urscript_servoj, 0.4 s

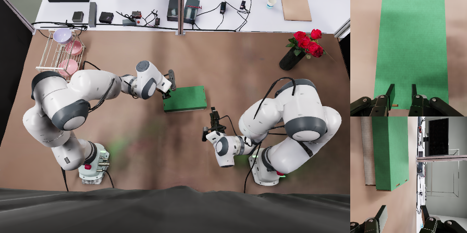R joints 36 18 45 -161 -108 95 79, 268 -201 119, 96 15 -25, 25 3 97, 58. L joints -55 14 5 -131 -30 159 58, 381 74 122, 4 -31 -95, -99 -15 0, 30. Camera -147 4 1219, 32 2 -95, 3 -100 -1
servoj([0.6209, 0.3136, 0.7901, -2.8023, -1.8795, 1.6524, 1.3855]) # right
rq_move(87) # right
servoj([-0.9634, 0.2418, 0.0787, -2.2896, -0.5249, 2.7749, 1.0150]) # left
rq_move(168) # left

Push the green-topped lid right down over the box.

servoj([0.6209, 0.3136, 0.7901, -2.8023, -1.8813, 1.6504, 1.3855]) # right
servoj([-0.8557, 0.0400, 0.0237, -2.5301, -0.8707, 2.8313, 1.4161]) # left
rq_move(138) # left
